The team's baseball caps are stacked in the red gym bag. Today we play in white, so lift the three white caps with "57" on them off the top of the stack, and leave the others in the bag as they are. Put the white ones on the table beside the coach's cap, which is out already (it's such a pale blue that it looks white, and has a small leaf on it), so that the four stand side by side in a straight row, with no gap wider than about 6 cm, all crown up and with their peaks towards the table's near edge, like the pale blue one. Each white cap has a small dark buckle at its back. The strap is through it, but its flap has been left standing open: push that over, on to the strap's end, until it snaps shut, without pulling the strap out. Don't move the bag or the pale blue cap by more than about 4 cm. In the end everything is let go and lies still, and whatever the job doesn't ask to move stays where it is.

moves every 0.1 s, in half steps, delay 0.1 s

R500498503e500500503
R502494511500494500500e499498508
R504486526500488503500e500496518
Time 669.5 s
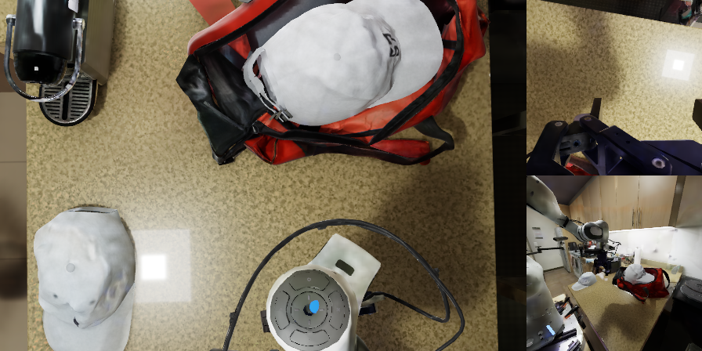C588 R518729210512597481402508481089e504621110

R505476546500480506500e499496533
R508466567500472506500e499494551
R510458584499466508500e500492567
R512454599498460510500e500492582
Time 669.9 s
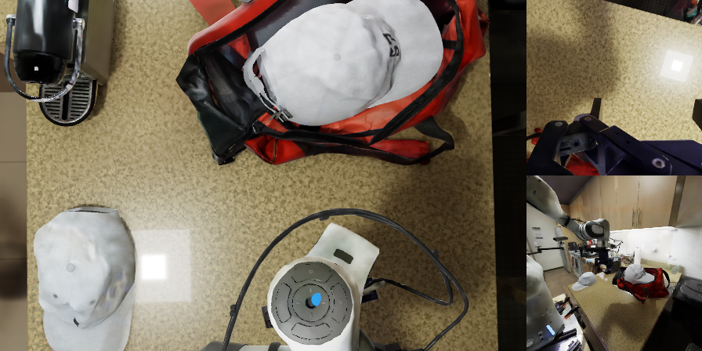C588 R519726215512598483405507471089e504620113

R512450609495454512500e500494595
R512448617493450514500e501498605
R512446627493446514500e501502613
R512448633495442515500e503506619
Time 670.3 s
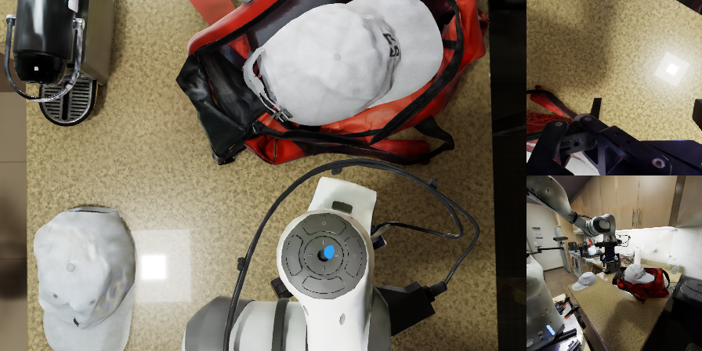C588 R520719230512598487414504449089e504620123

R512450638495438515500e504512621
R510452640495434515500e507518624
R509456641496432514500e508526625
R509458641496432514500e510532624
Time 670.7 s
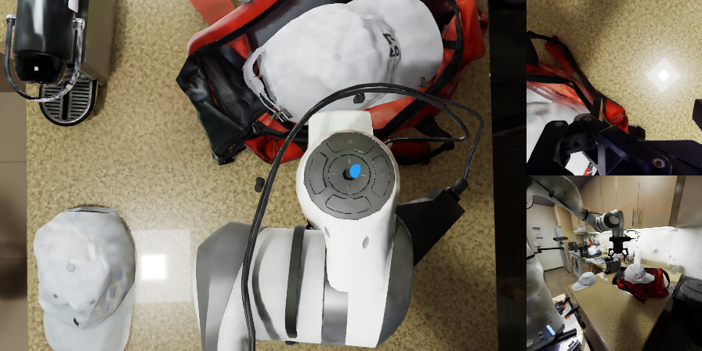C588 R523712249510599490436499424089e505621138

R509462638498432515500e511538623
R509466635498432515500e514544620
R508472631499432514500e516548616
R508476625501432513500e516552610
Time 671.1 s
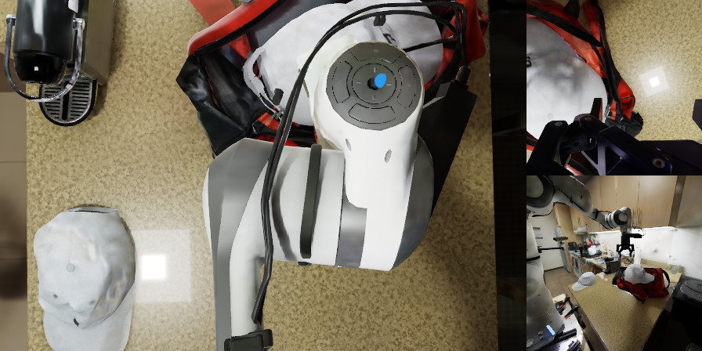C588 R525708267508599494467497406089e506625153

R506480617501434513500e517556605
R505484607501438513500e517558596
R505486597501442513500e518558588
R504488587502446511500e519556579
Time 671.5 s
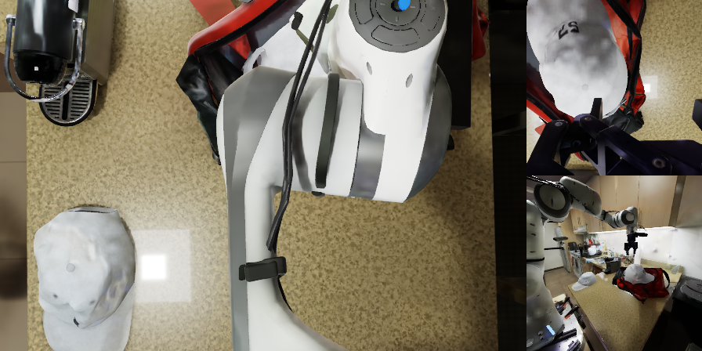C588 R527706283506600497500497400089e508632166

R503490577502452511500e516554571
R502490567502458509500e516550561
R500490555502466509500e515544551
R498490544502472509500e513536539
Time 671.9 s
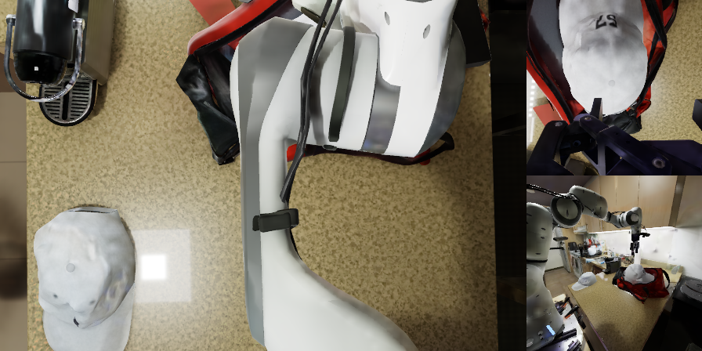C588 R528706293504600499524498403089e509638175

R497490530501482507500e511528528
R496490517501488507500e509518519
R494490508500494506500
R493490504500496506500
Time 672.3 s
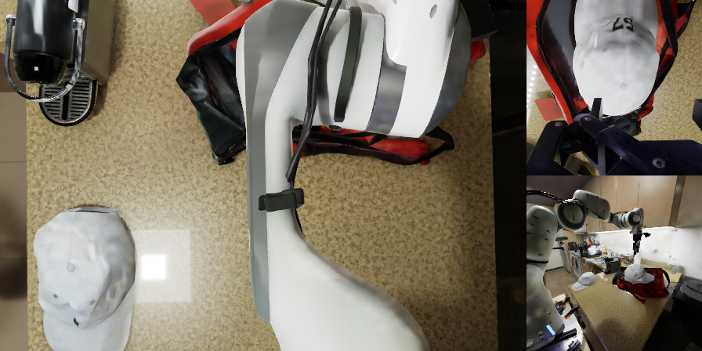C588 R529706298503600500533499406089e510641179

R493490504500498506500
R493490504500498506500
R494492502
R497496503
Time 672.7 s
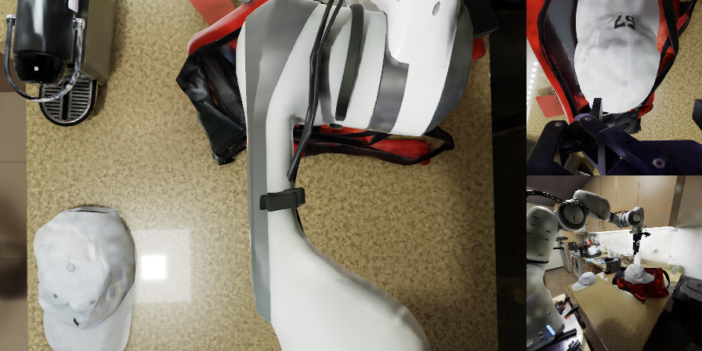C588 R528705298502600500534500406089e510642179

hold
hold
hold
hold
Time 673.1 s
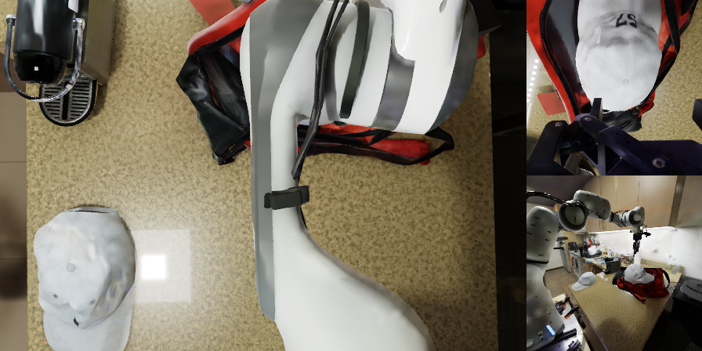C588 R528705298500600500534500406089e511642180

hold
hold
hold
R501524504500502500472
R501548510500502500472
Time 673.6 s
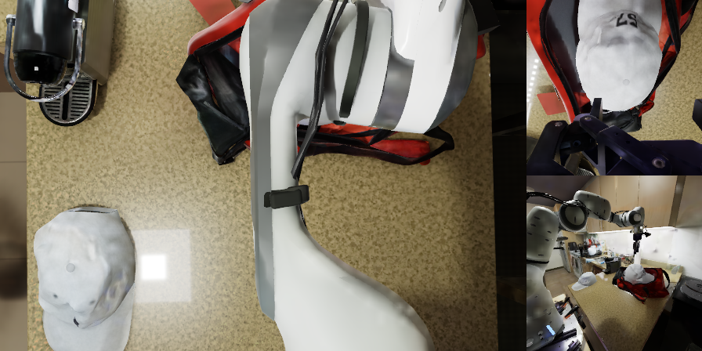C588 R528705298500600500534500406088e511643180

R500574516500504500473
R500590521502506499490
R500596521502506499500
R499594517503508500500
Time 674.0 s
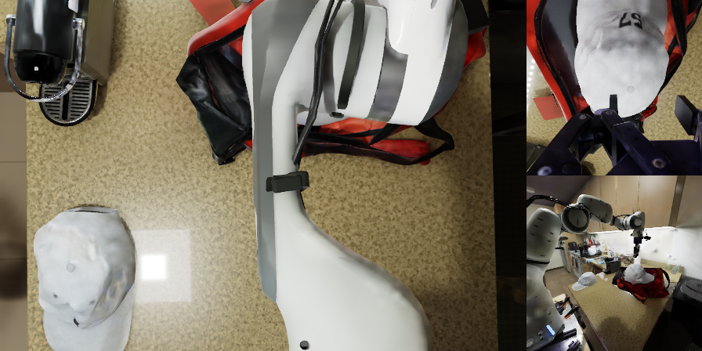C588 R528714300500600499534499406060e511645182

R498590510503508500500
R498588507504506499500
R498576501503506497500
R499566498503506497500
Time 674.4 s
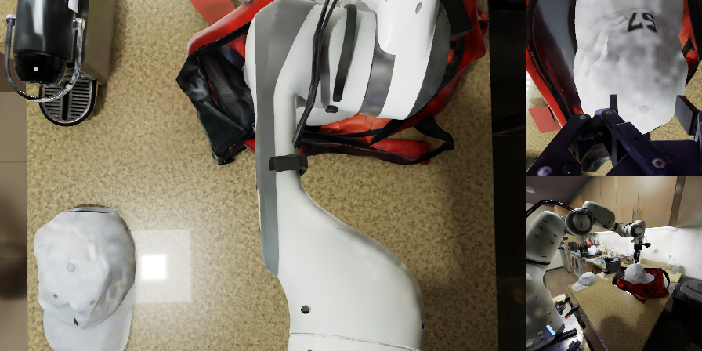C588 R528727302499600499533499406060e512648185

R499546496503504497500
R499530496
R499516496504504499488
R497508497504504499488
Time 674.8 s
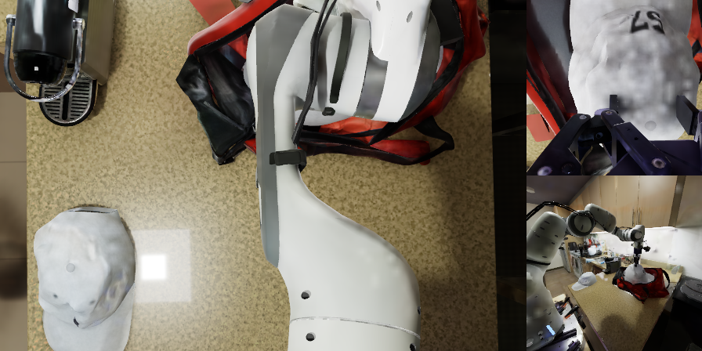C588 R528734302499600498533499405060e512649186

R497506497503504497489
R499504496
R499504496
R499504496
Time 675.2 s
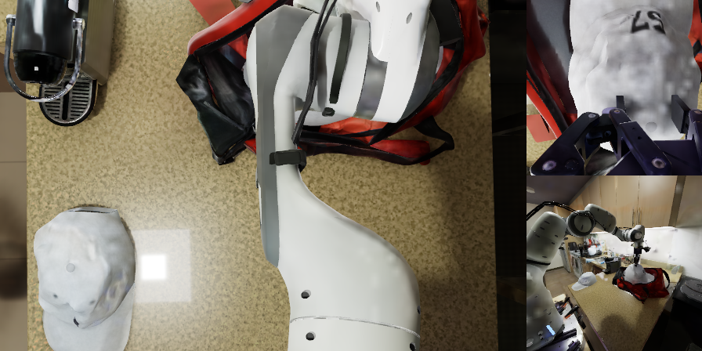C588 R528735303499600499532499405048e512649186

R499504496
R498500494
R499496493
R499492493
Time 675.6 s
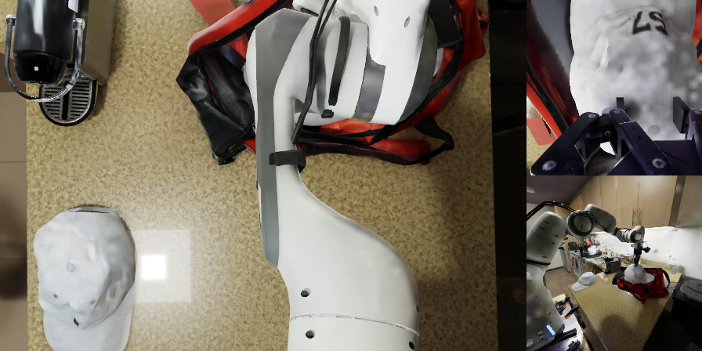C588 R528736303500600500531500405048e512649186

R500494494502500499460
R502496496502500499460
R503498497500500497460
R504500499499500498470
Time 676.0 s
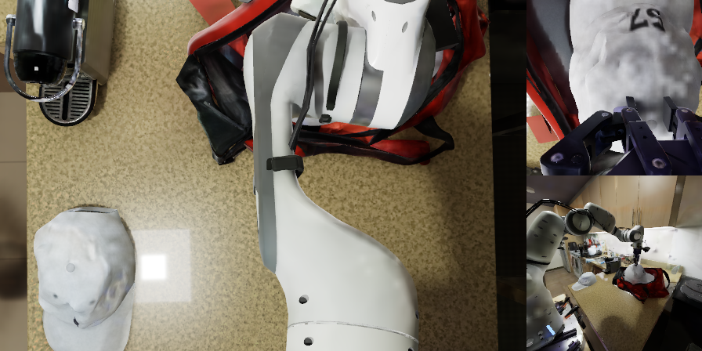C588 R527735302500600500531500405024e511648185

R504502502499500498483
R504502502499500498483
R504502502499500498483
R504502502
R504502502
R504502502
R504502502
R504492502
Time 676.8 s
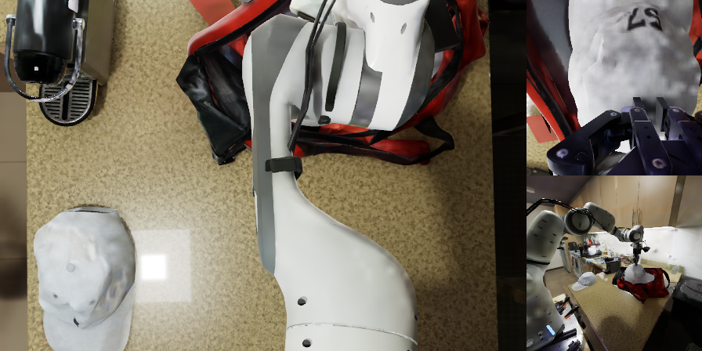C588 R527735302500600500531500405017e511647185

R504482502
R504458502
R504434502
R503394503
R500364503
R497344503
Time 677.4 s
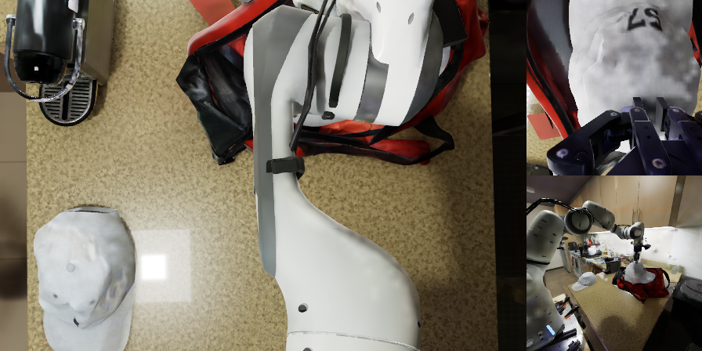C588 R528727302501600499530499405017e511647184

R494338502
R495386504
R495434507
R497478508
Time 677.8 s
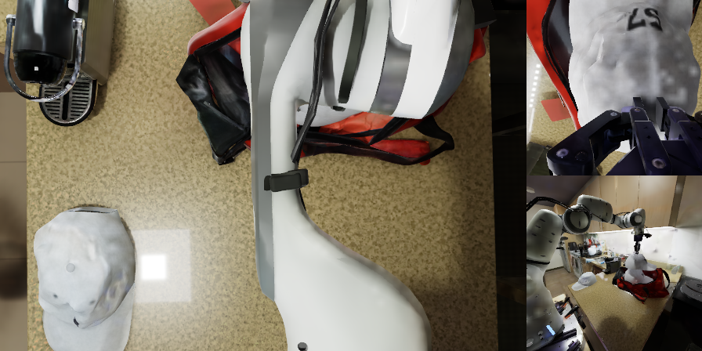C588 R528706301501600500530500405017e511646183

R495500507
R497504508
R497502508
R497498508
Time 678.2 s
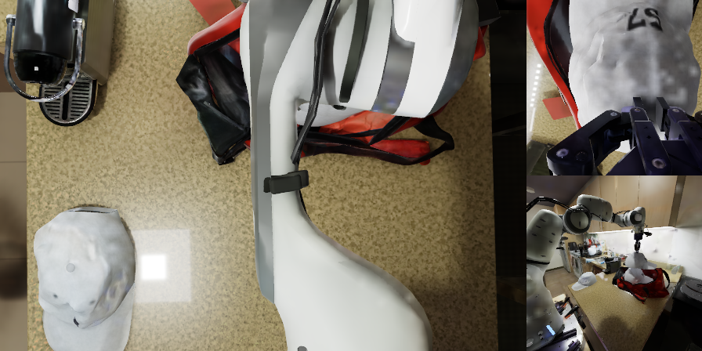C588 R528705301501600500530500405017e511646184

R497496505
R497496505
R497498503
hold
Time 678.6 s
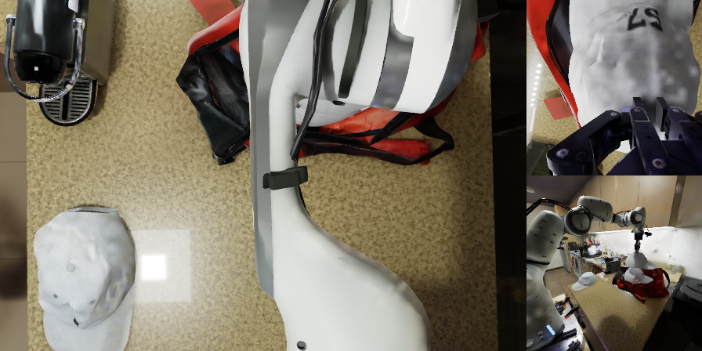C588 R528704302501600500530500405017e511647185

hold
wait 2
R482504476501512502490
R462510453501528502490
R447514432501540502490
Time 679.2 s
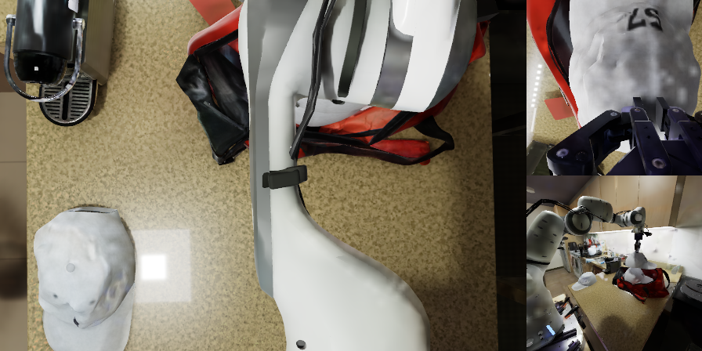C588 R527705302501600500528499404017e511647184

R435512413501546502490
R433510399501548502490
R438508392503548500490
R443512388503548500490
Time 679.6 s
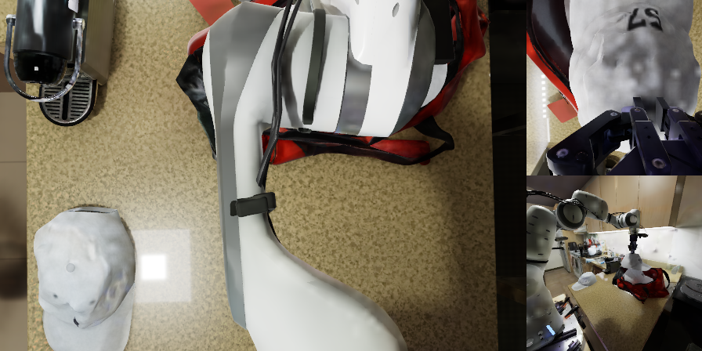C588 R518707295501600499506499400017e507639177

R445516388503550500490
R448518391503550500490
R448518394506550500490
R449518396506550500490
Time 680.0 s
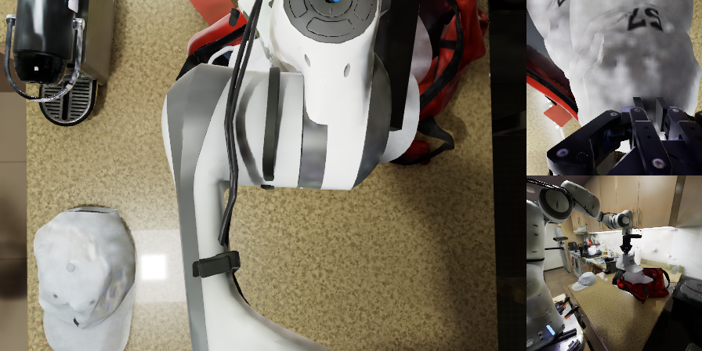C588 R509708283501600498482498402017e504631165

R448518394506550500490
R448518394506550500490
R446518396506550500490
R445518397506548500490
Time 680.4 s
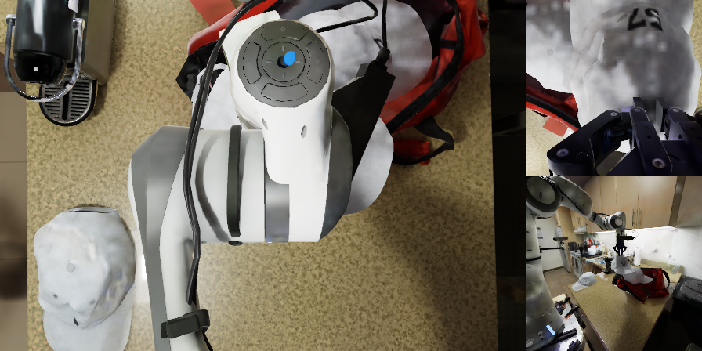C588 R500711272501600497458498409017e502626155

R443516398506548500490
R445516400506548500490
R445516400507550499490
R445518400508550501490
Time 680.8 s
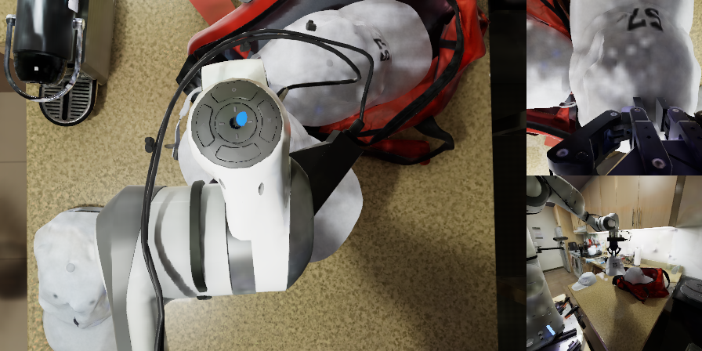C588 R491713260501600497437498422017e501622145

R445518400508550501490
R447522400508548501490
R446524401507548502490
R447534403507546502490
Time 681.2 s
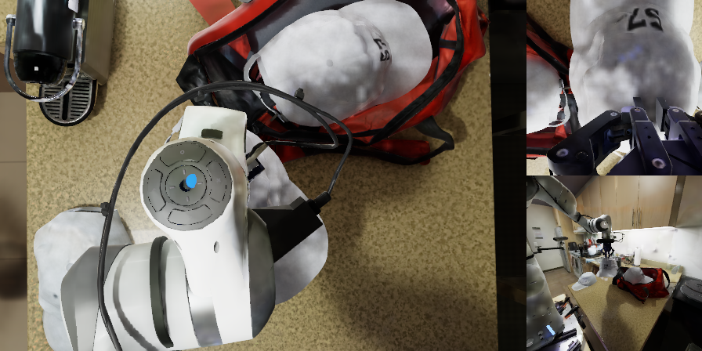C588 R483715249502600497420500440017e500621136

R447540406505542503490
R448544410507538505490
R452554414507536505490
R456560419507536505490
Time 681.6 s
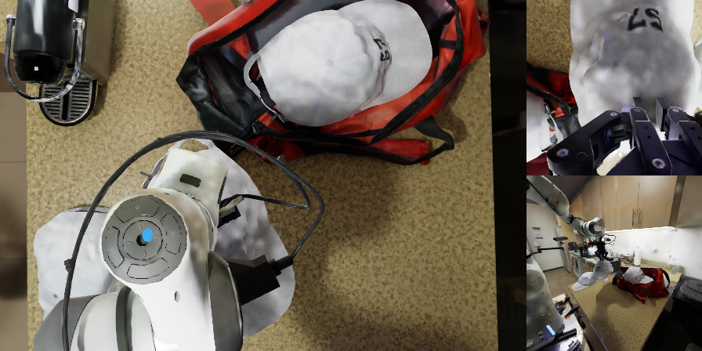C588 R475721239502600497410501457017e500620128

R460564421507536505490
R467574428507536505490
R472580434508536503490
R477582443508536503490
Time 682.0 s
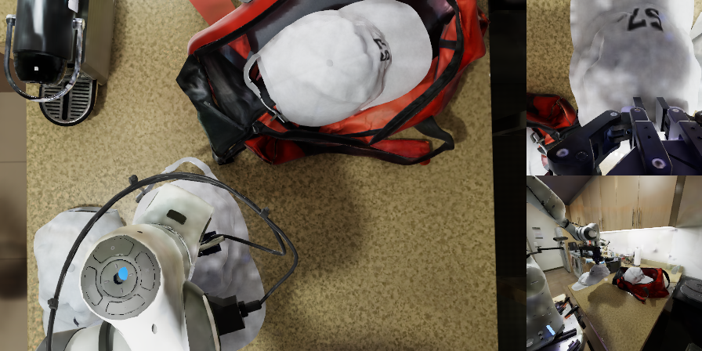C588 R468730230502600497404501473017e499620125

R484586451505536503490
R487592458505536503490
R490594467504536505490
R495602476504526505490
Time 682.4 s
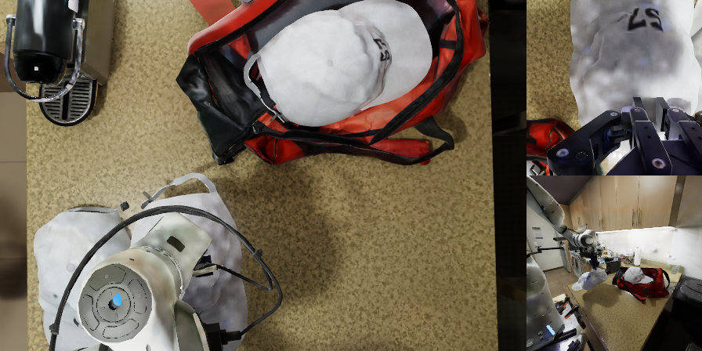C588 R465742225502600498401502489017e498620126

R498608483503516503490
R502608487503510503490
R508594491501508502490
R510578494503506500490
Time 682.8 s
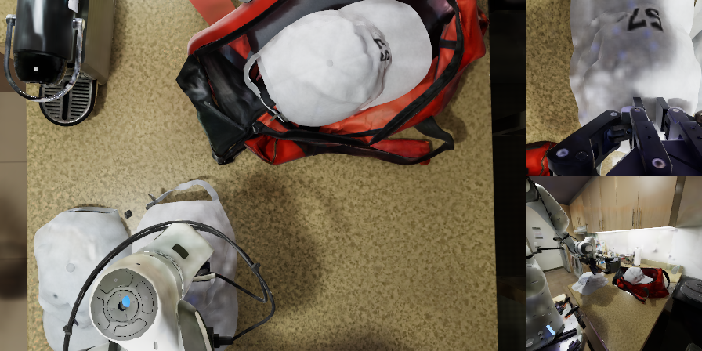C588 R463756223500600499400500496017e496621134

R513554494
R513538494
R513520491
R513510491
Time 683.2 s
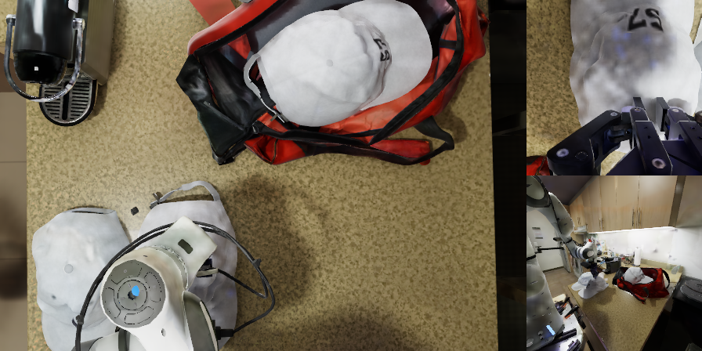C588 R463764223500600498400500497017e495622142

R513506491504502499536
R513506491504502499536
R513506491504502499536
R512506490504502499524
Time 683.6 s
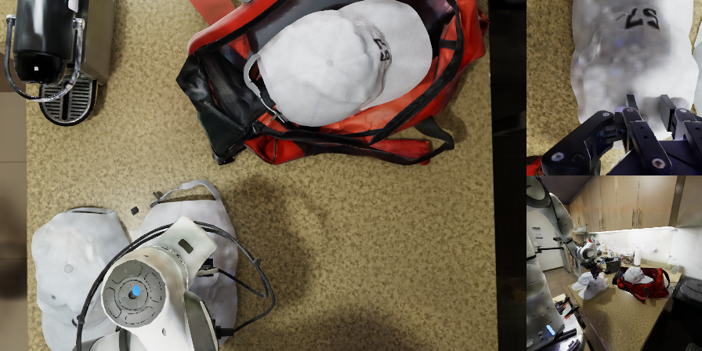C588 R463765224500600498400500497034e495622142

R511504488503502500511
R508500491
R506496495
R502492499
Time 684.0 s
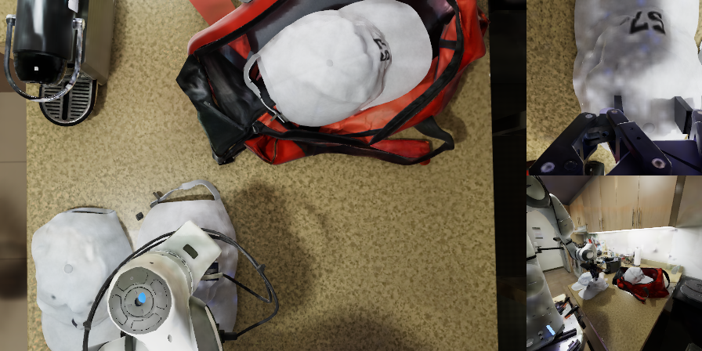C588 R464767222500600499400500498052e495622142

R500490500
R499490498
R500494497
R499498496
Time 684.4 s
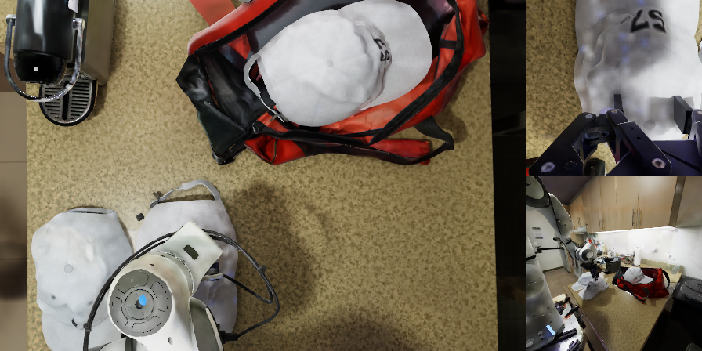C588 R464766223500600500400500498052e496622141

R499464498499492498500
R494430502497484500500
R482426529497472500500
R468432557498464501500
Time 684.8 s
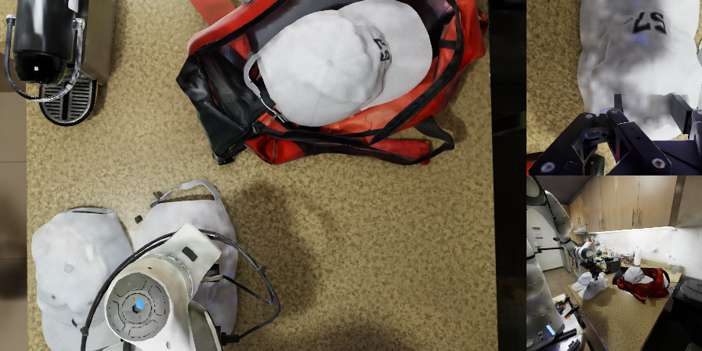C588 R465762223501600501400501494052e496621138

R458454571497462503500
R449482581494460502500
R447502588493460501500
R447518591493462501500
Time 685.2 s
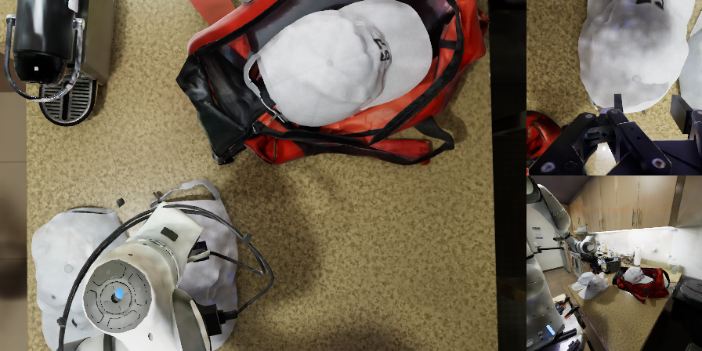C588 R461751231501600503403501477052e496621136

R458526576492470499500
R463530570490474501500
R467526560492476499500
R470522557492476499500
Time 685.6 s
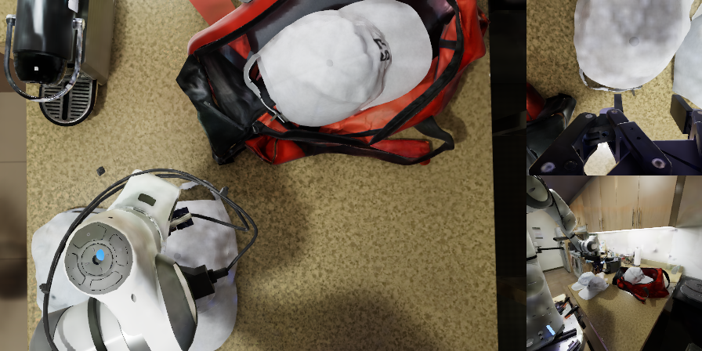C588 R456752240500600503407501464052e495623144

R474520552493480498500
R477520547493482498500
R479520540493484498500
R481522535493486498500
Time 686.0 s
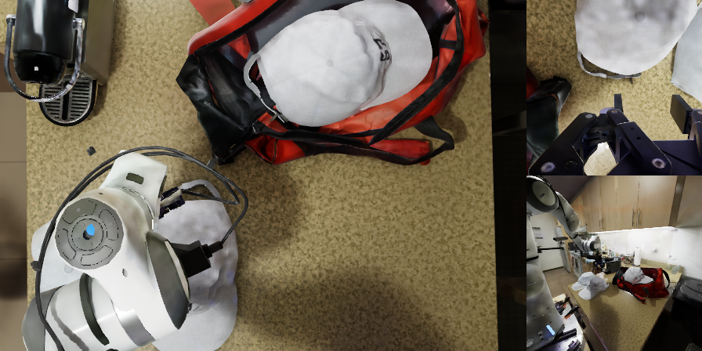C588 R453751245499600503410501457052e495624150

R482522534493486498500
R482522534493486498500
R484522533493486498500
R485524529493490498500
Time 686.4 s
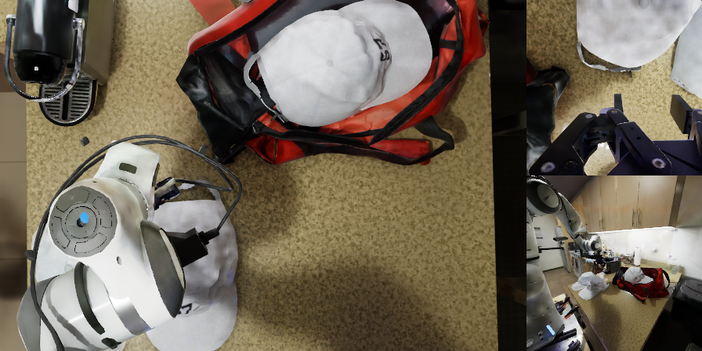C588 R452751248499600503412501453052e494625152

R488524523493492498500
R490524519493494498500
R493524517493494498500
R493522517495494497500
